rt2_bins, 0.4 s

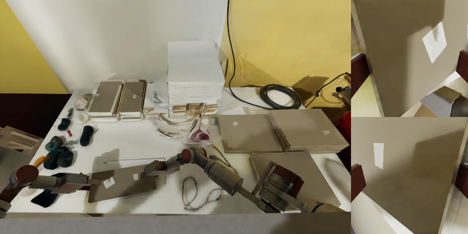R 399 146 59, 3 65 -76, 25 -74 -62, 84. L 348 428 65, 18 -62 -77, 8 -77 63, 84. Base. Head 0 50. Camera 58 3 934, 65 0 -76, -2 -100 -1

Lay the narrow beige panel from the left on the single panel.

0 127 127 135 126 129 128 0 127 128 136 128 129 128 0 128 128 128 128 128
